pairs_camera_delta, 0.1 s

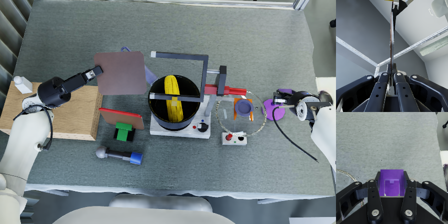R 392 -62 946, 1 -30 95, 100 1 -1, 45. L -182 -107 735, 89 -38 -25, 11 -35 93, 5. Camera 988, 0 -36 -93

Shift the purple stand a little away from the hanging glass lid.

R: position x=+0 y=+0 z=+0 rotation rx=+0.0 ry=+0.0 rz=+0.0 grip=-45 | L: position x=+3 y=-4 z=-4 rotation rx=+4.6 ry=-4.7 rz=+3.3 grip=-5
